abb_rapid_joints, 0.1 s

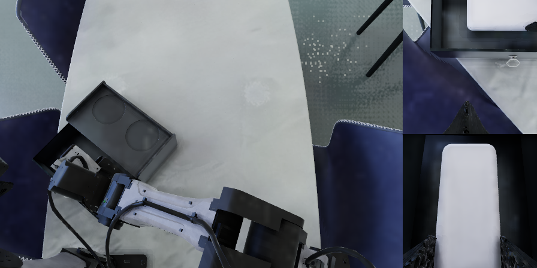R joints 71 123 85 -14 12 15, 211 266 51, 39 50 -77, 78 -62 0, 49. L joints 66 91 68 -75 28 106, 171 417 122, 38 -32 -87, -63 -78 1, 0. Camera 63 12 725, 35 -1 -94, -1 -100 1
T_ROB_R: MoveAbsJ [70.7,122.6,84.6,-13.9,11.7,14.7], vmax, fine, tool0;
T_ROB_R: g_MoveTo 49.4;
T_ROB_L: MoveAbsJ [66.0,91.2,67.9,-75.0,28.5,106.0], vmax, fine, tool0;
T_ROB_L: g_MoveTo 0.0;

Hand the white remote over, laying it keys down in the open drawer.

T_ROB_R: MoveAbsJ [70.9,123.7,82.6,-11.1,11.8,15.0], vmax, fine, tool0;
T_ROB_R: g_MoveTo 6.3;
